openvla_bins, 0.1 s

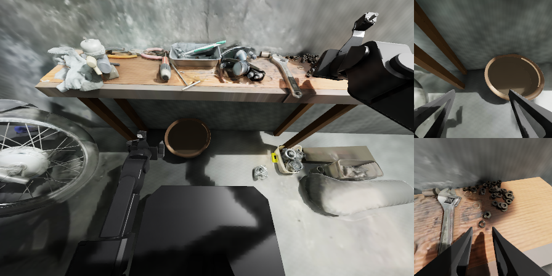R 393 -242 407, 17 -41 90, 98 20 -9, 35. L -271 21 558, -11 -49 86, 98 9 18, 99. Base. Camera 267, 3 -50 -87

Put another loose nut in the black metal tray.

128 129 129 128 128 128 93 128 128 128 128 128 128 252 128 128 128
